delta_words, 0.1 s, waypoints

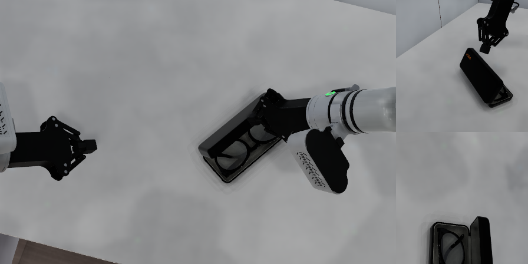R 92 920 304, -59 78 21, -52 -56 64, 0. L -162 864 241, 73 65 22, 28 2 -96, 0. Camera 1034, 0 96 29, 100 0 0

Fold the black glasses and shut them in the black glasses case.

R left 15 down 19 away 8 ccw 1 tipleft 1 L right 0 tipaway 0
